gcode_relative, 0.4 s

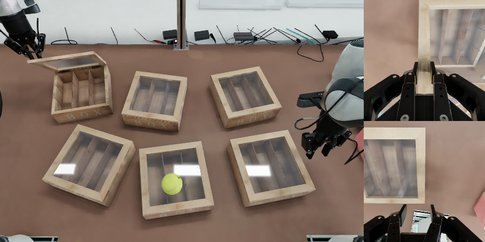R 284 -424 196, -31 -5 -95, 16 -99 0, 50. L 650 544 239, -20 -4 -98, 19 -98 0, 24. Camera -4 1 881, 51 0 -86, 0 -100 0

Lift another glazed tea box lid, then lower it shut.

T1 G91 G1 X0.0 Y0.0 Z0.0 A0.0 B0.0 C0.0 S49.7
T2 G91 G1 X-0.1 Y-0.1 Z-0.3 A0.0 B0.0 C0.0 S0.4
